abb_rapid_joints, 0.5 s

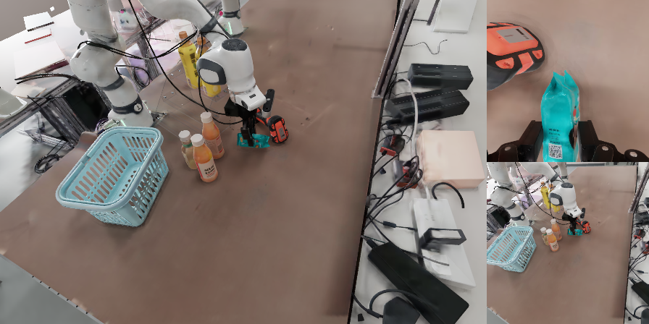R joints 13 20 -11 -126 8 149 -15, 573 18 59, 6 2 -100, 19 -98 -1, 36. Camera 874 -607 718, -33 57 -75, 92 38 -11
MoveAbsJ [13.0,19.8,-11.3,-126.0,8.2,149.0,-14.6], vmax, fine, tool0;
g_MoveTo 35.6;

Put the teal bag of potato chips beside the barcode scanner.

MoveAbsJ [12.3,22.9,-10.3,-125.8,9.6,152.3,-15.7], vmax, fine, tool0;
g_MoveTo 35.4;
